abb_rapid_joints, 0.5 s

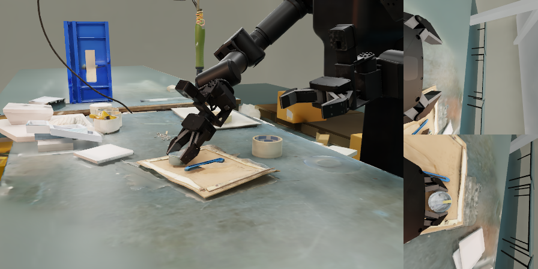R joints -52 -7 72 -64 -75 27 -40, 574 74 27, 67 22 -71, 32 -95 0, 54. L joints 27 22 23 -136 34 32 13, 429 400 201, 95 19 -25, 19 -98 1, 107. Camera 860 1074 346, -32 -91 -24, -94 33 0
T_ROB_R: MoveAbsJ [-52.3,-6.9,71.5,-64.4,-75.3,27.4,-40.3], vmax, fine, tool0;
T_ROB_R: g_MoveTo 53.9;
T_ROB_L: MoveAbsJ [26.5,21.8,22.5,-135.5,33.9,32.3,13.4], vmax, fine, tool0;
T_ROB_L: g_MoveTo 106.6;

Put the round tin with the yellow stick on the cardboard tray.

T_ROB_R: MoveAbsJ [-52.5,-6.7,72.0,-64.1,-74.9,27.5,-39.8], vmax, fine, tool0;
T_ROB_R: g_MoveTo 67.0;
